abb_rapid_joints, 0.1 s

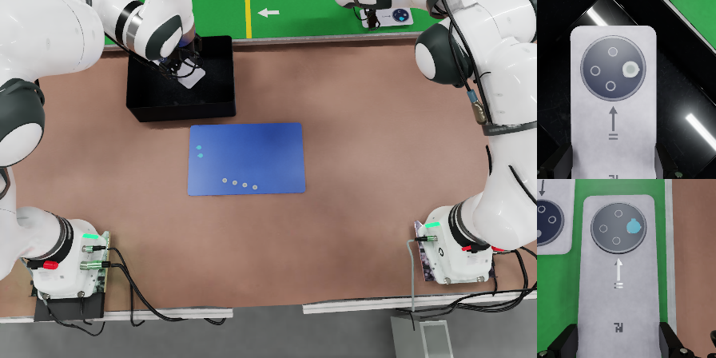R joints 31 49 -18 -79 -6 123 109, 698 -374 70, 2 -34 -94, -100 -6 1, 74. L joints -80 20 44 -123 -7 139 -81, 476 214 128, 10 13 -99, 74 -67 -1, 74. Camera -158 -8 1029, 31 -1 -95, -4 -100 0
T_ROB_R: MoveAbsJ [30.7,49.1,-18.2,-78.9,-6.1,122.6,108.9], vmax, fine, tool0;
T_ROB_R: g_MoveTo 73.6;
T_ROB_L: MoveAbsJ [-80.3,20.4,43.6,-123.4,-7.0,139.4,-80.7], vmax, fine, tool0;
T_ROB_L: g_MoveTo 73.5;

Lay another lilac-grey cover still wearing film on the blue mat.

T_ROB_R: MoveAbsJ [31.1,45.3,-18.5,-80.6,-6.7,120.9,108.0], vmax, fine, tool0;
T_ROB_R: g_MoveTo 60.2;
T_ROB_L: MoveAbsJ [-75.9,18.3,43.3,-124.4,-7.3,140.2,-70.5], vmax, fine, tool0;
T_ROB_L: g_MoveTo 60.0;
